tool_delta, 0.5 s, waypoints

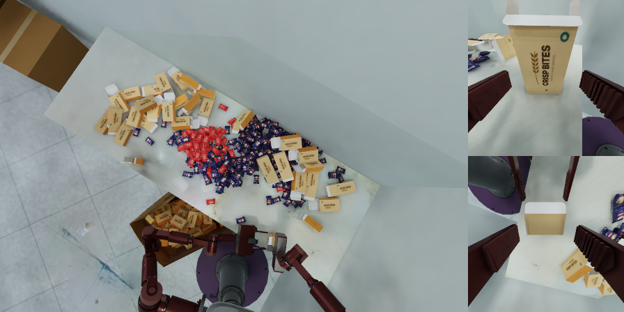R 221 1277 -339, 5 100 -1, 14 0 99, 66. L 172 1377 -338, 95 29 -13, -13 -2 -99, 82. Camera 1441, 0 99 11, 100 0 0

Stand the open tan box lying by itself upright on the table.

R361644508517481545501 L509499494
